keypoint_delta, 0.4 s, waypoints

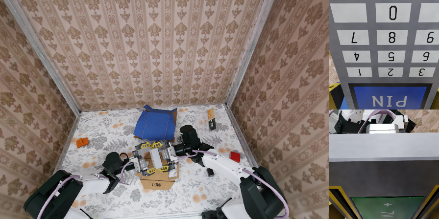R -44 668 316, -96 23 -18, -27 -48 83, 82. L -65 703 336, 94 0 33, 28 49 -82, 93. Camera 896, -1 74 67, 100 1 0

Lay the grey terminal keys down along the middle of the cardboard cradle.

R500498501490477531512516461 L484504492502503497499499504
